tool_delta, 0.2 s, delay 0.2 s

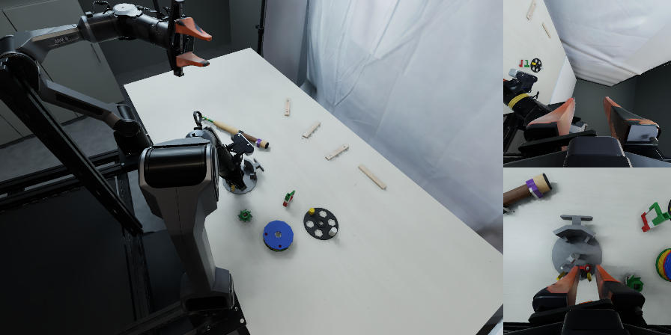R -39 629 442, 29 94 19, 56 0 -83, 23. L -107 285 557, 88 8 -46, 18 -97 16, 46. Camera 688, 1 79 61, 100 -1 0

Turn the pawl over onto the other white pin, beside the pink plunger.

R496502518502499495499 L500500500500500500501
